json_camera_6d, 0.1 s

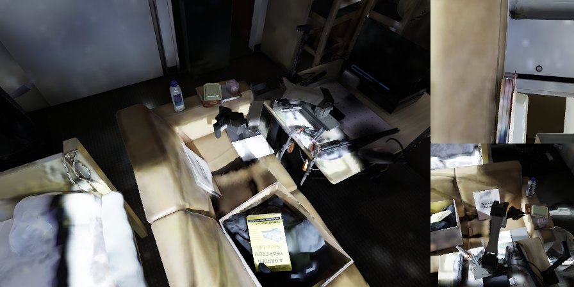R 35 -195 1323, -66 -53 54, -10 -65 -75, 27. Camera 877, 0 -59 -81
{"arm": {"position": [0.035, -0.195, 1.323], "rotation": [-0.745, 0.550, -0.378, -0.097, -0.649, -0.754], "gripper": 0.027}}

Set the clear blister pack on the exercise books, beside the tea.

{"arm": {"position": [0.055, -0.182, 1.286], "rotation": [-0.755, 0.523, -0.395, -0.113, -0.698, -0.707], "gripper": 0.026}}
